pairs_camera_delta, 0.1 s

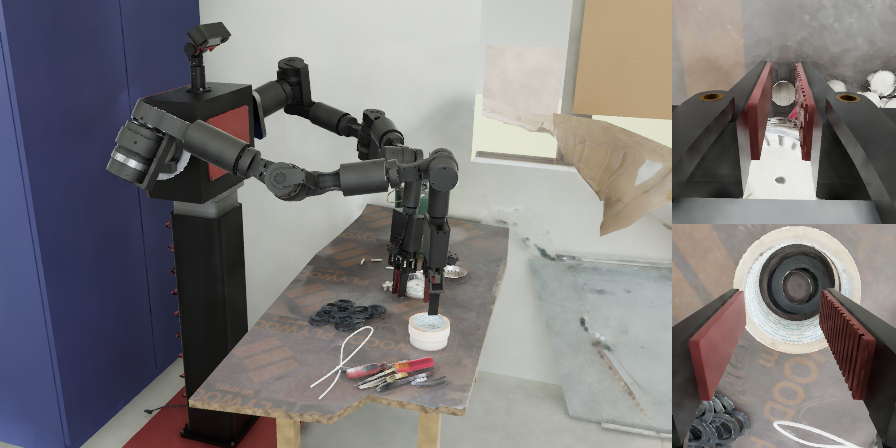R 224 188 1667, 0 89 45, 6 45 -89, 45. L 170 177 1912, -10 96 27, -54 -29 79, 14. Camera 849, 0 -94 -34

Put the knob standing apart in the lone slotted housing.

R: position x=+0 y=+0 z=+0 grip=+1 | L: position x=+0 y=+0 z=+0 grip=-8
